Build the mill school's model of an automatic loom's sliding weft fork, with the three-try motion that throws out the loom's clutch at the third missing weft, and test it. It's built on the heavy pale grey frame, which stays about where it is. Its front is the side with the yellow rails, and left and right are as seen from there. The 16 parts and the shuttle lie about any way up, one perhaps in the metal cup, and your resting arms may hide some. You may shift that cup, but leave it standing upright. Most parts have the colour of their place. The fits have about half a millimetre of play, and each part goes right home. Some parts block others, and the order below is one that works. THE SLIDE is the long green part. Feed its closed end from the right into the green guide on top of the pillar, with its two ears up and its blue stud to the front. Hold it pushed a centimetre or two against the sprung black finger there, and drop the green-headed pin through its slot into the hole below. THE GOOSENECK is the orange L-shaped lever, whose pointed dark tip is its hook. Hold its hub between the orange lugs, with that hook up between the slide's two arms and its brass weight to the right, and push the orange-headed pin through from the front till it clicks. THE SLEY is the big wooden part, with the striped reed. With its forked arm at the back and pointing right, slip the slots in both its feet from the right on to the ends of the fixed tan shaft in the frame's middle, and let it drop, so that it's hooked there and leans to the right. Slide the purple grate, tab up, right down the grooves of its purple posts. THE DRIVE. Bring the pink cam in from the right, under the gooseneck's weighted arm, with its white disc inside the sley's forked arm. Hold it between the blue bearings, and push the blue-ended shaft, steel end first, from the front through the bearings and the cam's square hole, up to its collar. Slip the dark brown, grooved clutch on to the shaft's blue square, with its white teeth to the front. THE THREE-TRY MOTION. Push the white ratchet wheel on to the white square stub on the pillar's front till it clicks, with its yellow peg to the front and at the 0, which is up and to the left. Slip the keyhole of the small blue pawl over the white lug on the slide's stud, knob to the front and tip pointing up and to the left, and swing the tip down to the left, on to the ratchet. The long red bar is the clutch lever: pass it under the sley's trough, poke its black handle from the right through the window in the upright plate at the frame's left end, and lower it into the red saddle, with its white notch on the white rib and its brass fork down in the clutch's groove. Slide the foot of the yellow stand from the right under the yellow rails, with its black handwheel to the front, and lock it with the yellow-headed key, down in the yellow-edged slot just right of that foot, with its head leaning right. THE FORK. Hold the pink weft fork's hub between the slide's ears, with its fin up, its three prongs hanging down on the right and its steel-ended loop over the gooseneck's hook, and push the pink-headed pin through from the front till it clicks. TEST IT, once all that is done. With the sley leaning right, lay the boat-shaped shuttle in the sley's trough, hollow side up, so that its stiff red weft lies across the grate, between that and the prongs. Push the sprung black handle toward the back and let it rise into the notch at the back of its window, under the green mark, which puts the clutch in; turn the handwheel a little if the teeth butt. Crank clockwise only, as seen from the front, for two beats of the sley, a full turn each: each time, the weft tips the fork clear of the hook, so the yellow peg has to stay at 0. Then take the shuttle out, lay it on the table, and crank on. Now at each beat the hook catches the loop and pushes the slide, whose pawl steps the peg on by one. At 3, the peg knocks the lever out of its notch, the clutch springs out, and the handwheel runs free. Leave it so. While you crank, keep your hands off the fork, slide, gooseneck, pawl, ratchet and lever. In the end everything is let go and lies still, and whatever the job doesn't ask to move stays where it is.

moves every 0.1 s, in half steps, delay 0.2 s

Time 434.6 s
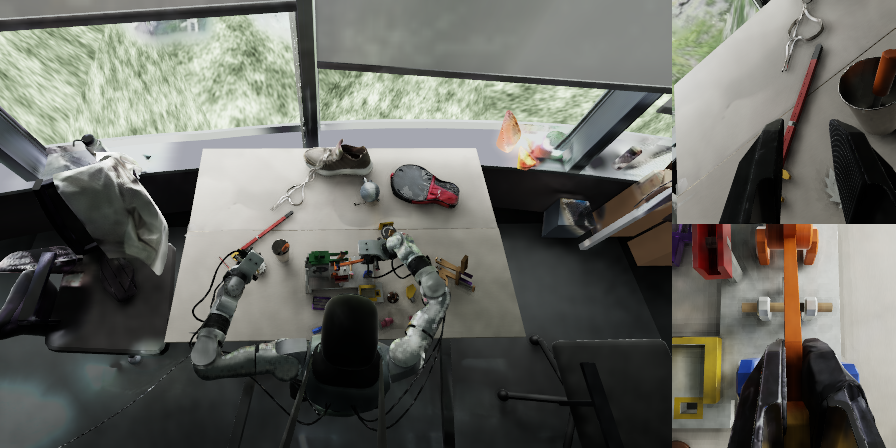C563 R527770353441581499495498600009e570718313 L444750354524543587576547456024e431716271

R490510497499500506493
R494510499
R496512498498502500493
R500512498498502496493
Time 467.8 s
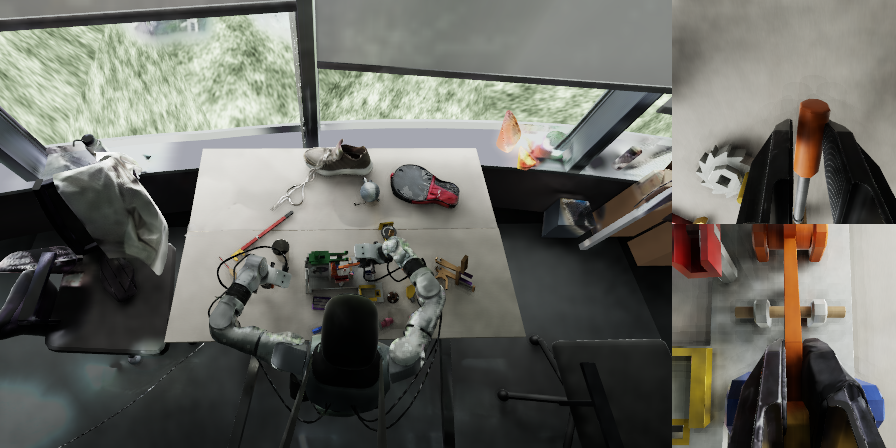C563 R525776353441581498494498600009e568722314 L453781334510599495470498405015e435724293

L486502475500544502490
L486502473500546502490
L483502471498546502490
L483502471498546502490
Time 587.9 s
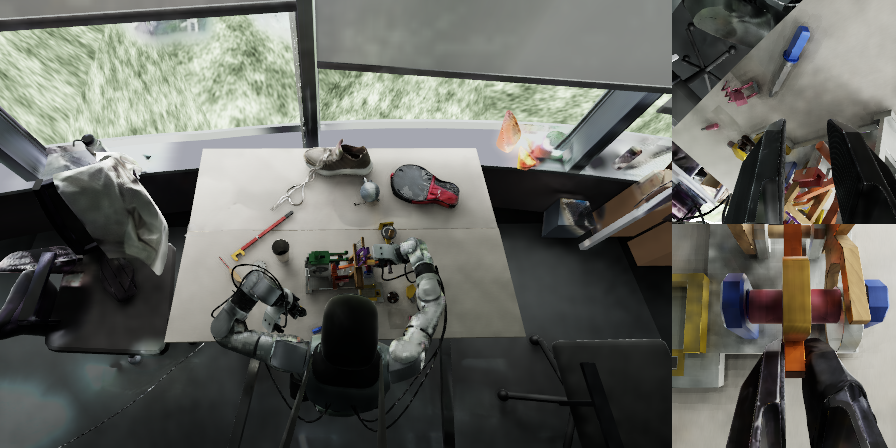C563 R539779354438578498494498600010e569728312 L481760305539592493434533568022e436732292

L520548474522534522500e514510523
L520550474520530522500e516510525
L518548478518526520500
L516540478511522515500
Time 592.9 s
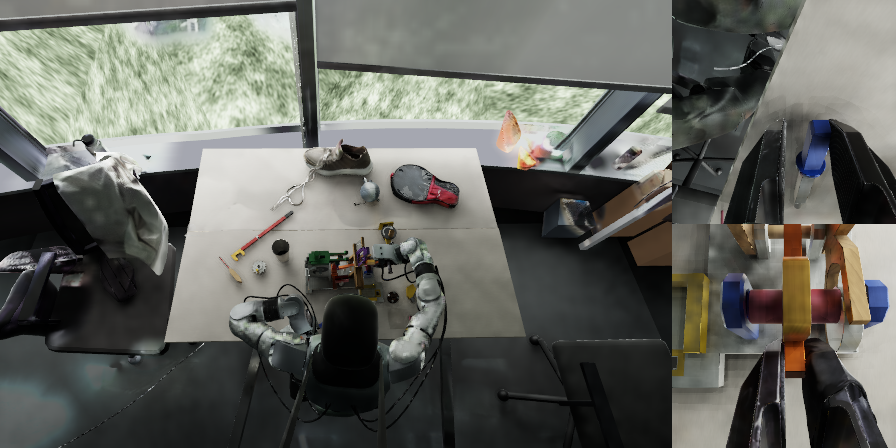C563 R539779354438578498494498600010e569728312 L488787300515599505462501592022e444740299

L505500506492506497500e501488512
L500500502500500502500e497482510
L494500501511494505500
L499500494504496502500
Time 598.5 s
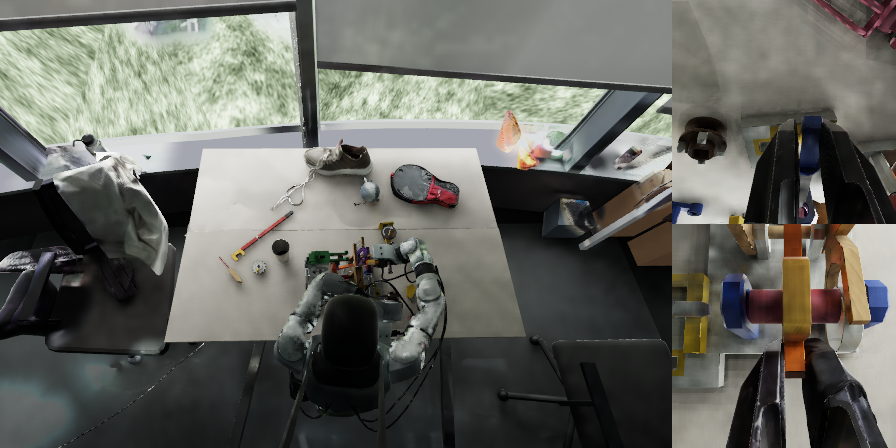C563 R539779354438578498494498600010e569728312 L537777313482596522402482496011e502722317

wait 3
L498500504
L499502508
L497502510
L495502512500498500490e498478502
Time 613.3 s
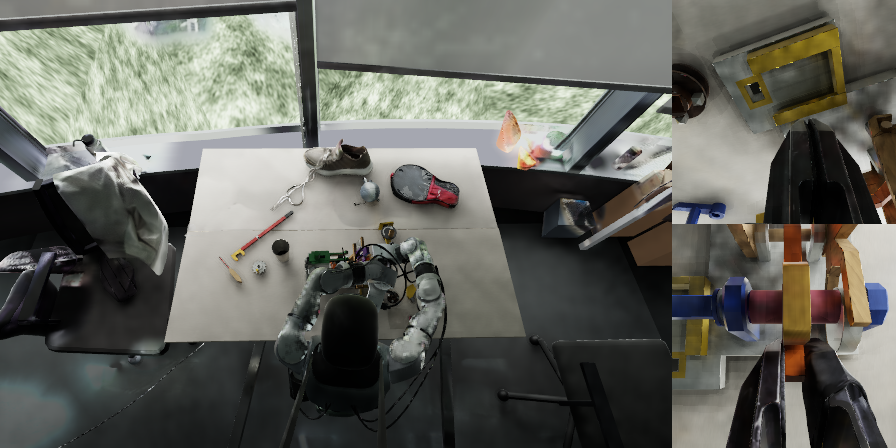C563 R538778354438578498494498600010e569728312 L535776331485598513405482526000e500714318

hold
L500498498
L498498502
L497498506
L497498510
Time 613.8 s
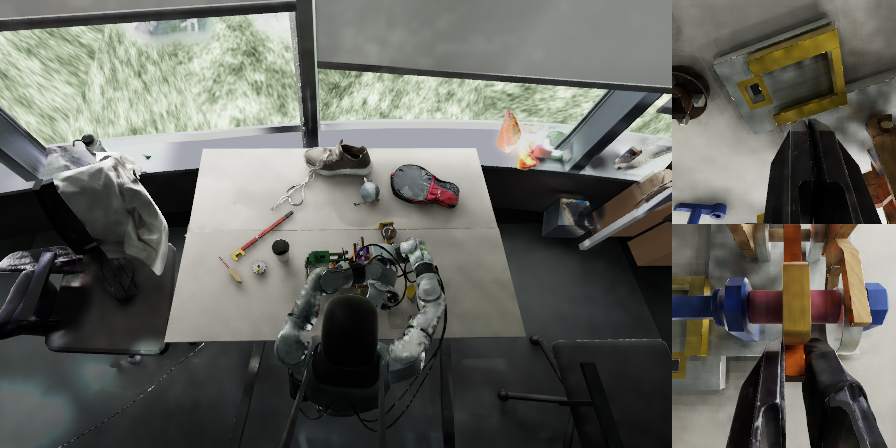C563 R538778354438578498494498600010e569727312 L535776331485598513405482527000e500714318

L495498512
L495498512
L497500508
L497500510
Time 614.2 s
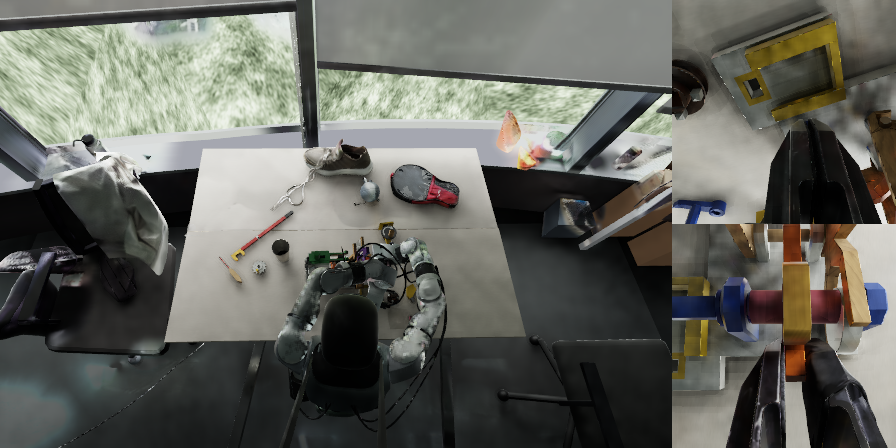C563 R538778354438578498495498600010e569728312 L535775332485598513405482527000e500714318

L497502508
L497502510
L497502510
L497502510
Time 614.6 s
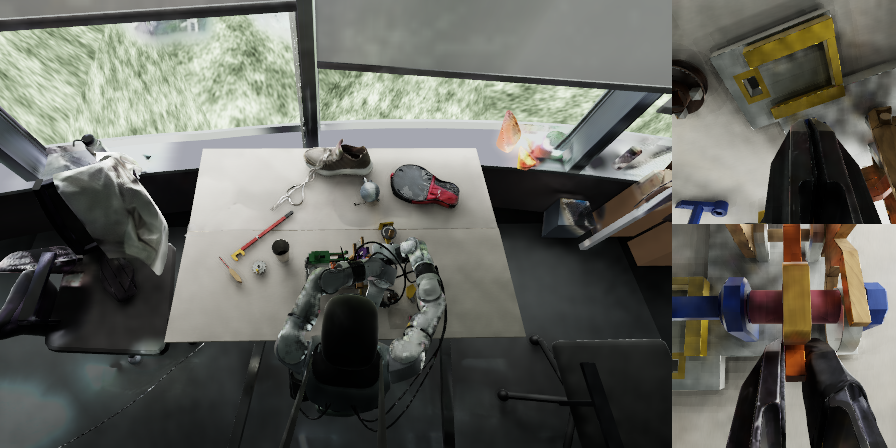C563 R538778354438578498495498600010e569728312 L535775333485598512406482529000e501714318

L495502512
L495502511
L495502511502494500500
L495502512502494500500
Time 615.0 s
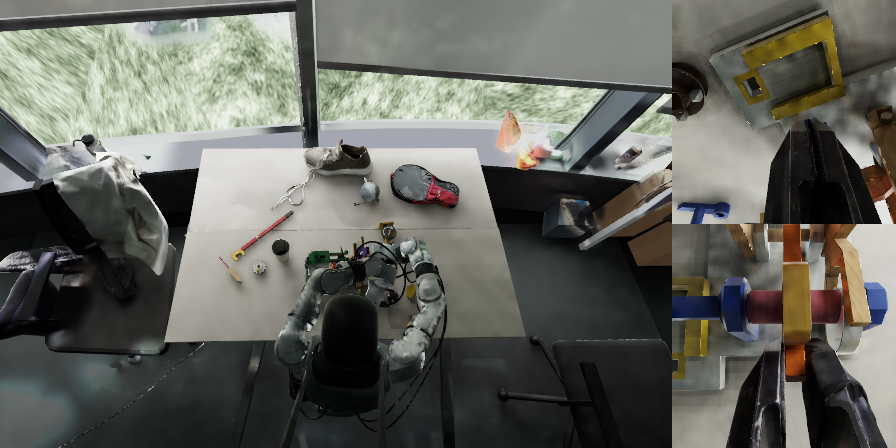C563 R538778354438578498495498600010e569728312 L535775333485598512406482530000e501715318

L495502512502494500500
L495502512502494500500
R500500500498498500492 L495502511502492500500
R498500500498496500492 L495502511502492500500
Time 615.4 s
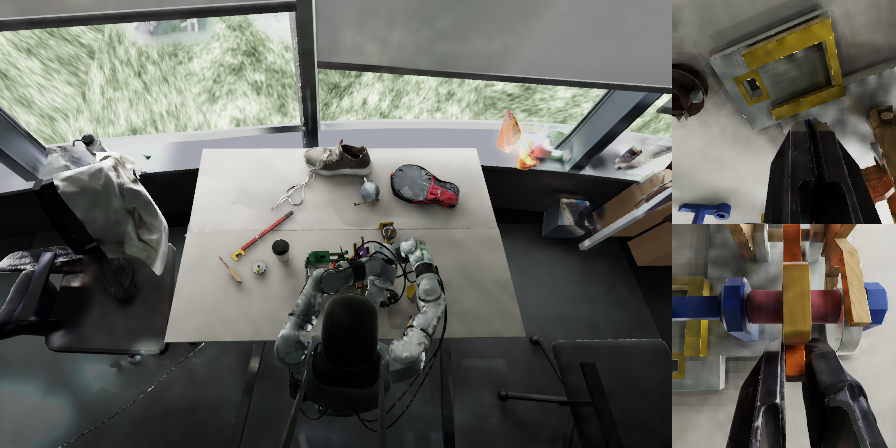C563 R538778354438578498495498600010e569728312 L535775333485598511407482531000e501715317

R500500500496500502492 L495502511502492498500
R502500500494506505492 L495502511502492498500
R500500500501508506492 L495502511502494500500
R502502500507506505492 L495502512504494500500
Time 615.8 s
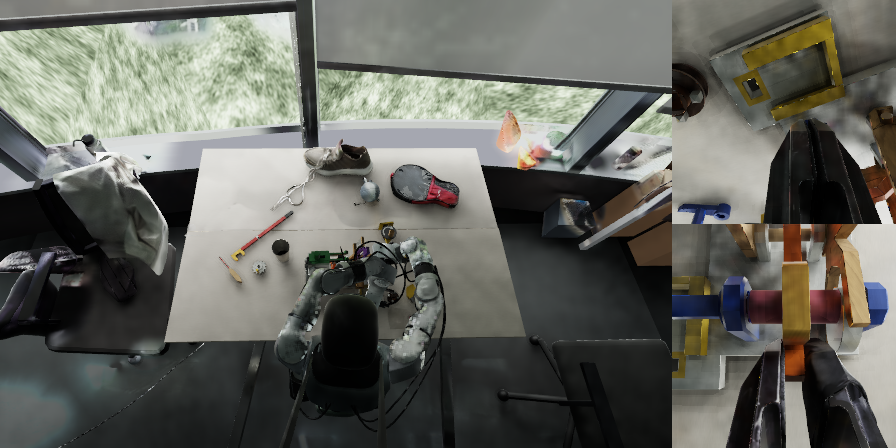C563 R538779354437577497495499600010e568728312 L535775333485598511406482530000e501715317

R500502500508500503492 L495500512504494500500
R498502502506492499492 L495500512504494500500
R500502502499490494492 L495500512502494500500
R498500500493488491492 L495500514504494500500
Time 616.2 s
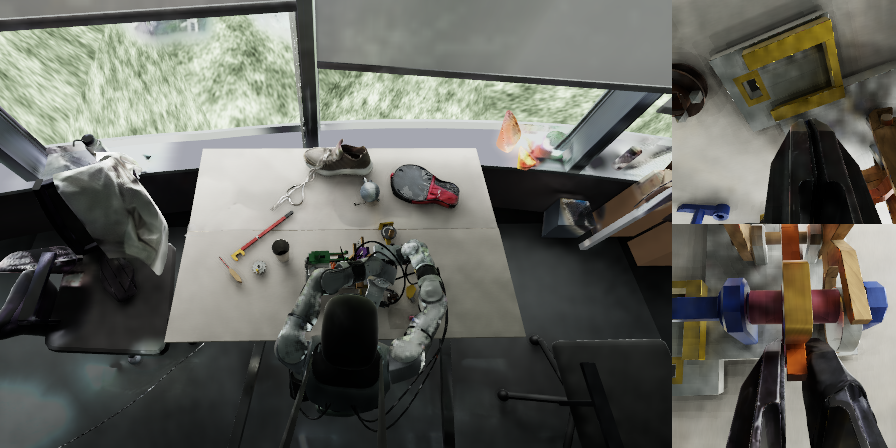C563 R538779354435576500496496600010e569728311 L535775332485598511406482530000e501715318

R500498498491496489492 L495500514504494500500
R500498498491504489492 L495500512504494500500
R498498496499508492492 L495500512502494500500
R500498498501506494492 L495500512502494500500
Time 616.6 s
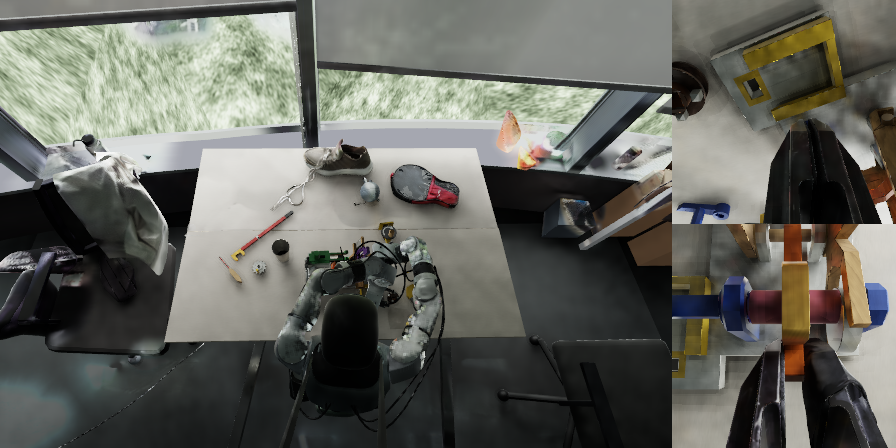C563 R538779354438578497493499600010e567728312 L535775333486598511406483530000e501715318

R496500496 L495500512504494500500
R500500500 L495500511504494500500
L495500511504494500500
L495500511504494500500
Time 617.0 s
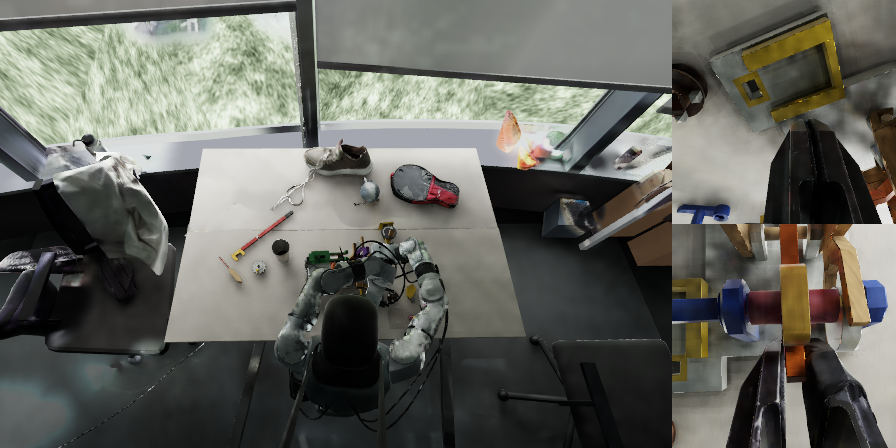C563 R538778354440580500498498600010e570726311 L535775333485598511406483530000e501715318

L495498511504496502500
L495498512
L497498512
L497498512
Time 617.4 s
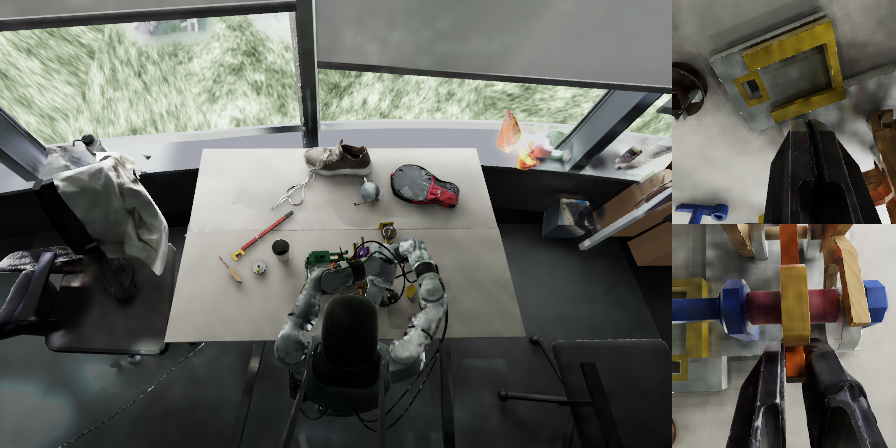C563 R538778354440580499497499600010e570726311 L535775333486598511406483530000e501715318

L497500512504494500500
L497500512504494500500
L497498512504494500500
R498498500500500502514 L495498512504494500500
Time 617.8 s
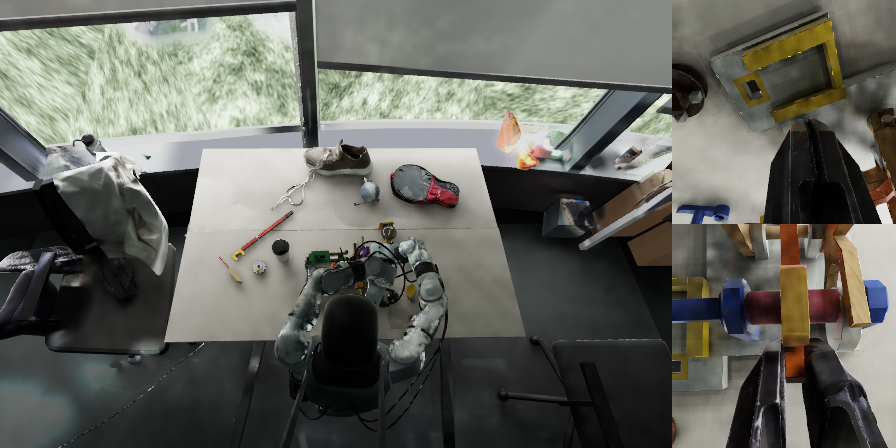C563 R538778354440580499497499600010e570726312 L535775333485598511406483530000e501715318

R498498500500500502510 L497500510504494500500
R498498500500500502506 L497500510504494500500
L495498511504494500500
L495498511
L495498511
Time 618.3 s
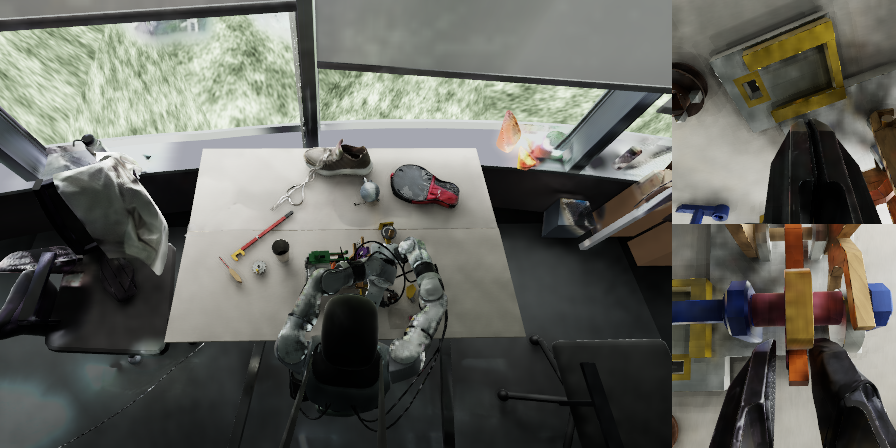C563 R538778353440580498496499600019e570726312 L535775333485598511406483530000e501715318

L497498512
L497498512
L497498512
L497498512
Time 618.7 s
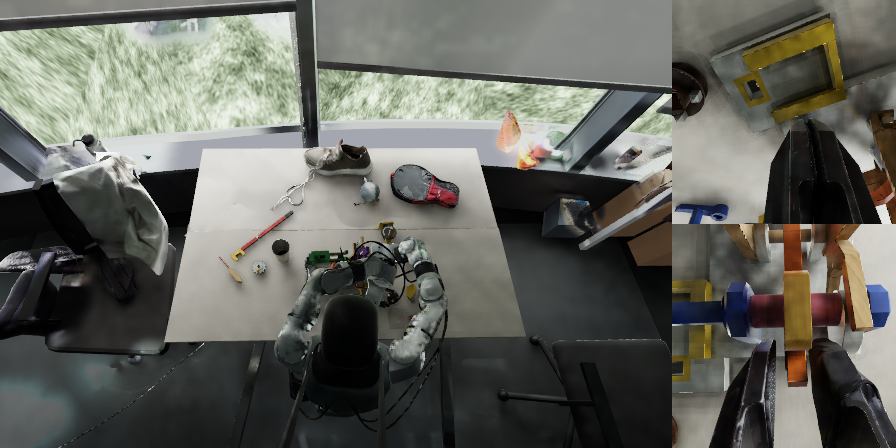C563 R538778354440580498496499600019e570726312 L535775333486598511406483530000e501715318

L497498510
L497498510
L497498510
L497498510
L497498512
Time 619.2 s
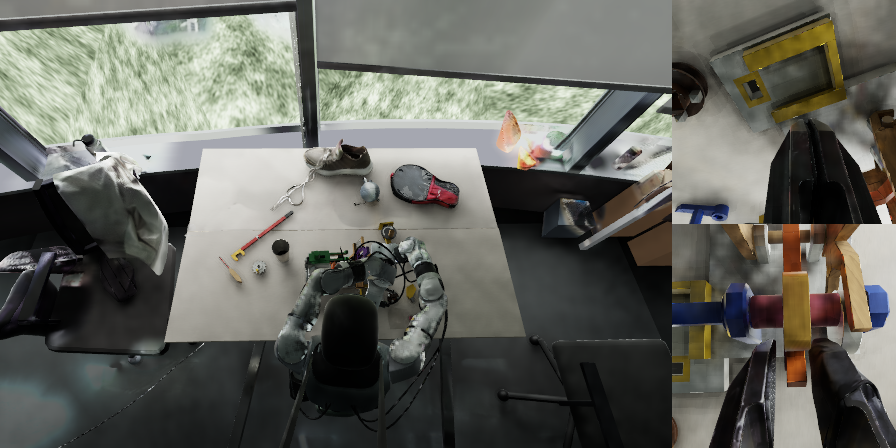C563 R538778354440580498496499600019e570726312 L535775333486598511406483529000e501715318

R508492499 L498498500
R516482501 L497498486504494500500
R522470502 L501492464504492498500
R522460502 L504488439500494496500
R528452501 L509468427499486488500
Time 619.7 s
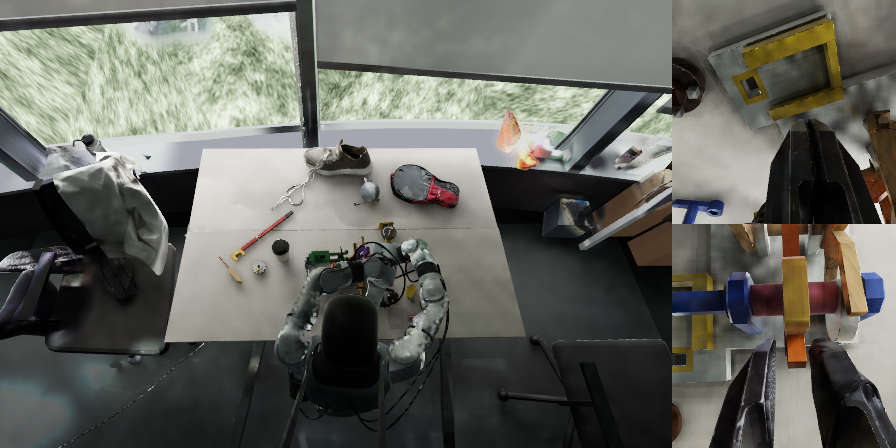C563 R540777354440580499497500600019e571725311 L534775332485598513405482526000e500713318

R532450499500502502500 L511450423496478480500
R537444483500512504500 L499442440498472474500
R543438468500522504500 L484446457495470472500
R535450449501530506540 L470452479497468472500
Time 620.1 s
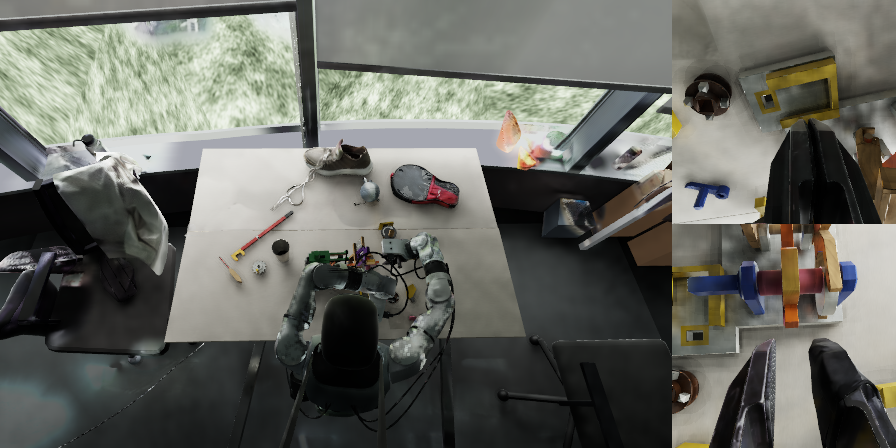C563 R548767354440580502501499600019e577719307 L535767322493599514401491514000e493706319

R516470436501530508540 L465458489497468472500
R512490429501534508526 L460462498499468472500
R507504425499534508507 L456464502499470472500
R509516425499536506500 L456466506501470472500e415500492
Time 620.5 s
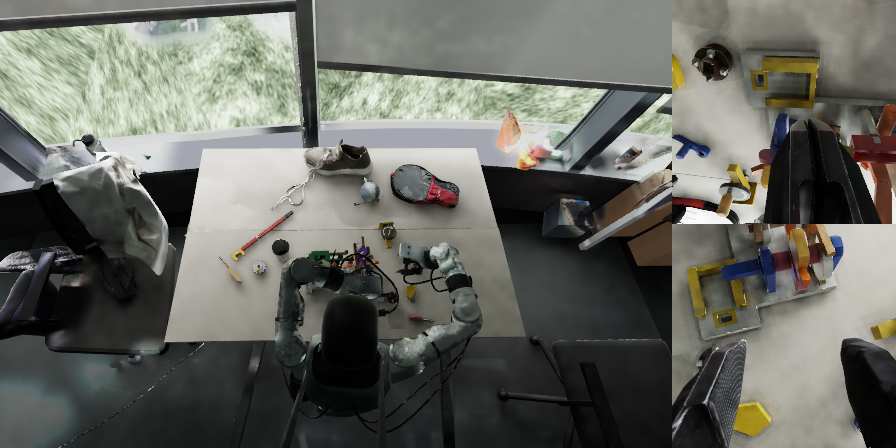C563 R557759345440578518524496597057e587711292 L528759322507599515401508491000e481700319

R509520425499536506500 L457468508501470472500e415506488
R509530427499536508500 L457470510501472470500
R512536429501536508500 L457470514501472470500
R506548439503536508500 L457474512499472472500
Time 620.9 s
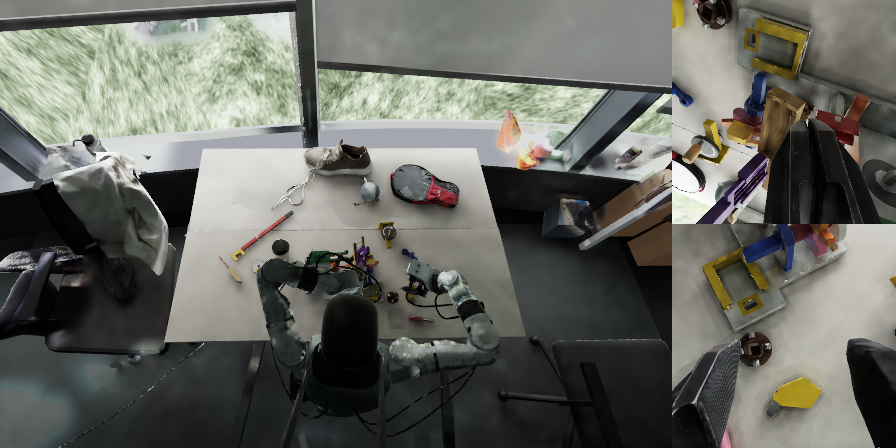C563 R562762332444576534548496588058e592706277 L519752326520596520408526470000e465699317

R503560445503536508500 L459478512500472474500
R497544464501522506500 L474486504498484482500
R485548487500514504500 L480490502499486484500
R474560506498510502500 L478490506500484482500
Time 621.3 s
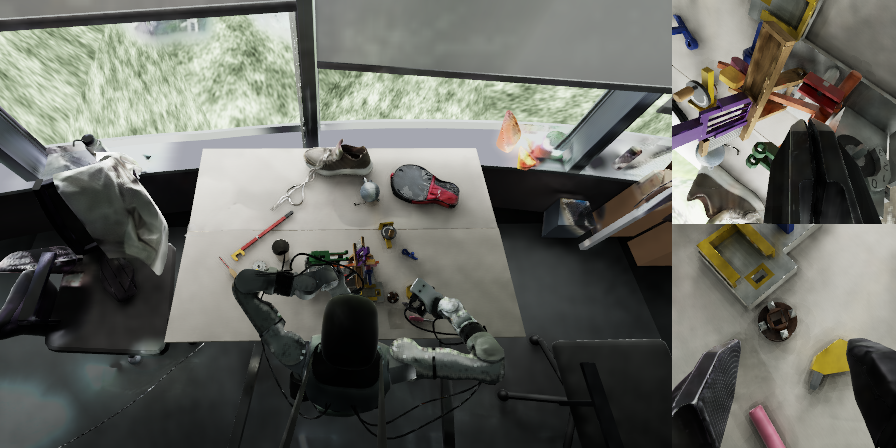C563 R564769324449573546564496577058e592705271 L511748329530592526419539455000e453700311

R471572509496510502500 L473490509500482482500
R488546503498508498500 L467488511500478480500
R500522496 L461486514500474476500
R501510490 L455486514499472472500
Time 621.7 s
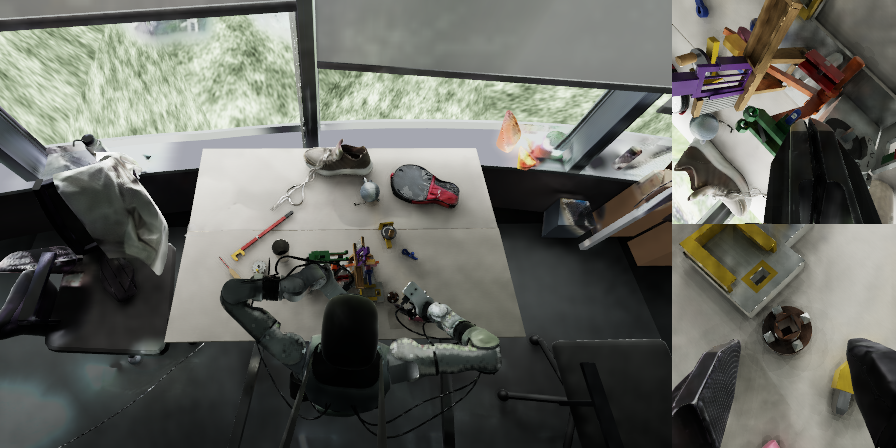C563 R559779326451572550569497572058e593709276 L505745332536587533432549445000e445702304

R499510488 L457486514501472472500
R499508488 L459488514501472472500
R499506490 L459490514501472472500
R497504492 L457494516501472472500
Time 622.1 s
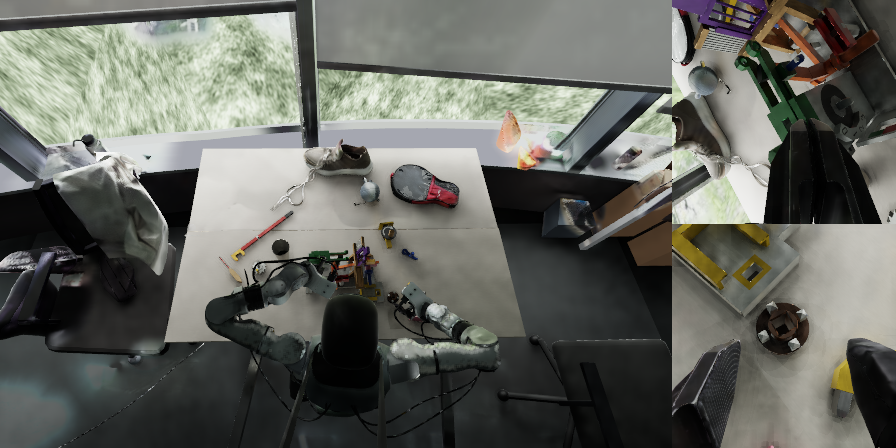C563 R560779326453572551570496571058e593710277 L496743336541581542452558434000e438703294

R498502496 L455496518499472472500
L453500516499470470500
L453502516499470470500
L453504516499470470500
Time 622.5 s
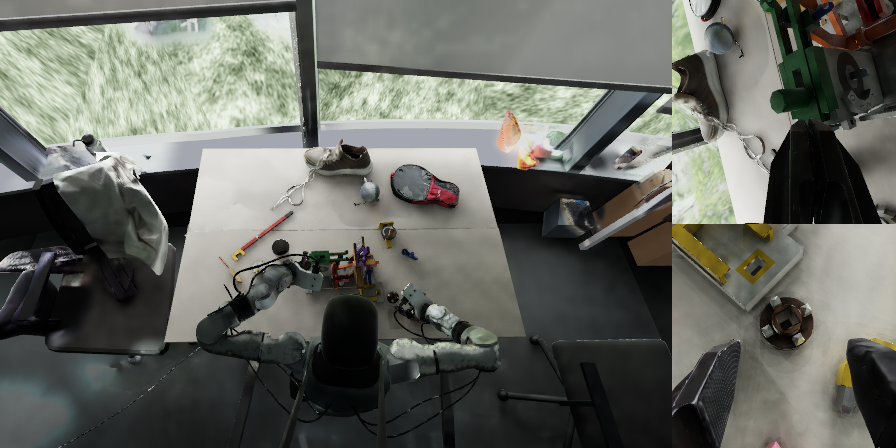C563 R560780325453573550570497571058e593710277 L487740340545572553477566429000e435704284

L451506516499470470500
L449508517499468470500
L449510517499468470500
L447512515499468470500
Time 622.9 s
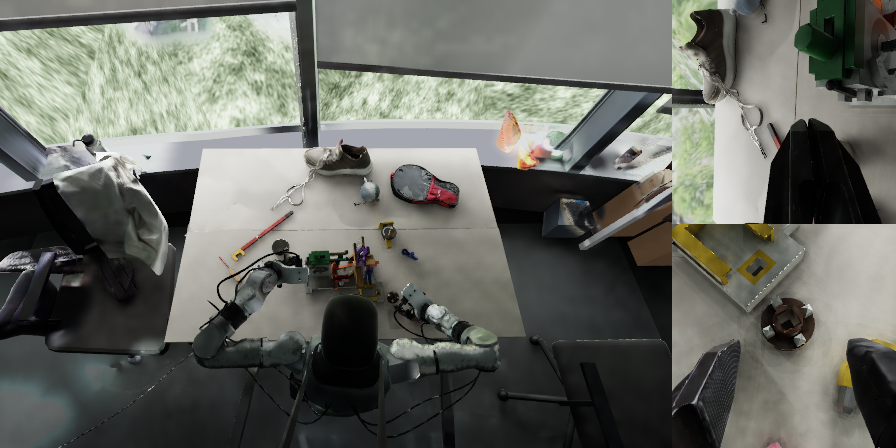C563 R560780325452572550570497571058e593710277 L476740345544562565507569428000e435705275

L445514515499468470500
L445516515499468470500
L443518515501468470500
L441520515501466468500e502490504
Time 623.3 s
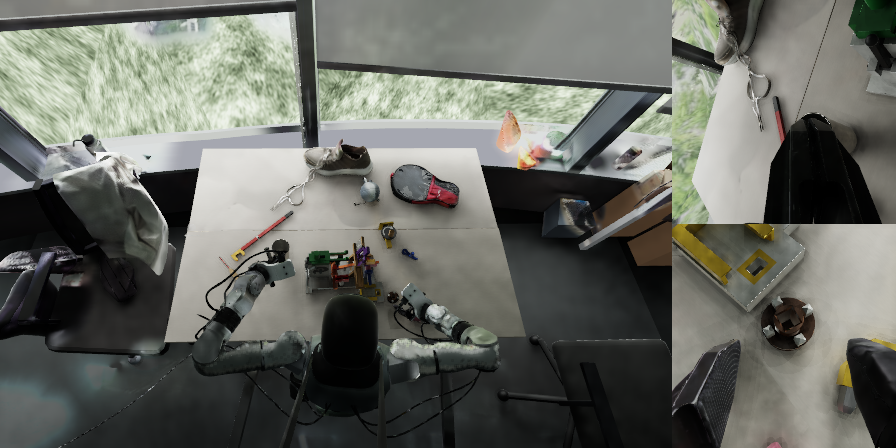C563 R560780325452573550570497571058e593710277 L467742348540555573530568433000e435705272

L439520516501466468500e501490510
L447512517503470470500
L458498520508474475500
L463510509502478480500
